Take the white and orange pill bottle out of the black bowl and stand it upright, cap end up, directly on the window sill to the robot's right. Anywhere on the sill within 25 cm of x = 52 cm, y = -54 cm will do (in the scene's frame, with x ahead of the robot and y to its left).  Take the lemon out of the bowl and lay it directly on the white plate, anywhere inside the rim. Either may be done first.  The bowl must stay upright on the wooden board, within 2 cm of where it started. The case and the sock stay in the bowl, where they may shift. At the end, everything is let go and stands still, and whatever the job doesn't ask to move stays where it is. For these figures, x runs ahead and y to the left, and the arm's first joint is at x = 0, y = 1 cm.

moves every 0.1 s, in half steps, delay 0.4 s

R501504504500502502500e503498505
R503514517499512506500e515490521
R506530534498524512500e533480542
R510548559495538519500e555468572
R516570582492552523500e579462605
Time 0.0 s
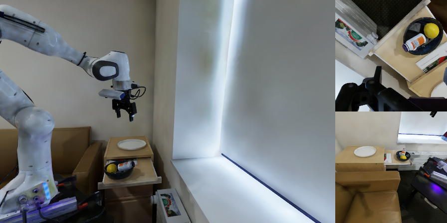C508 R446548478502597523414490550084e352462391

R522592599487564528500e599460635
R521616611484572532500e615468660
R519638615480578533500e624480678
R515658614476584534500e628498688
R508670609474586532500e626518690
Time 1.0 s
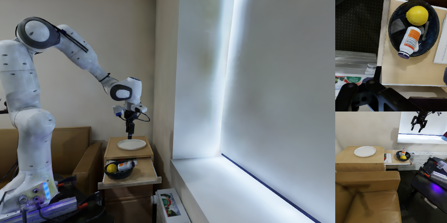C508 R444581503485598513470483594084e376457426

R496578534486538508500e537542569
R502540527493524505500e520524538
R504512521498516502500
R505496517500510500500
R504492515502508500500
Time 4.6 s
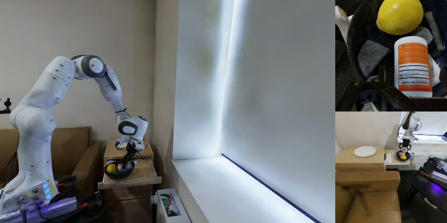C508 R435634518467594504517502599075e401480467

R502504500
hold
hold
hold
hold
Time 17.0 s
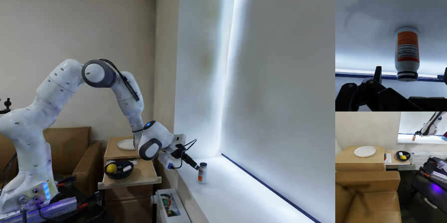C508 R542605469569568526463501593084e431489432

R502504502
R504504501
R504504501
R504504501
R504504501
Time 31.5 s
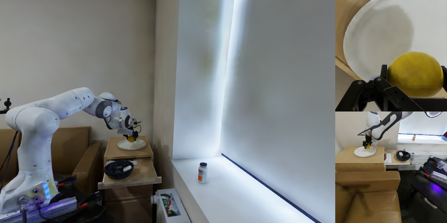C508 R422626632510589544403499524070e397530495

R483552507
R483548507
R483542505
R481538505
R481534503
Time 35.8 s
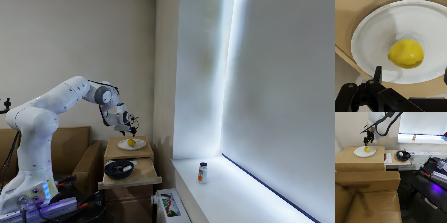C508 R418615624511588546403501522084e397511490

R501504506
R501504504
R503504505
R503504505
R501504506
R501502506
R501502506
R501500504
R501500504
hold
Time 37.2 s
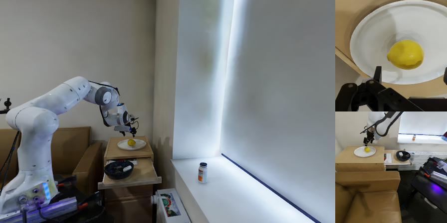C508 R418616624511588546403500523084e398512491

done
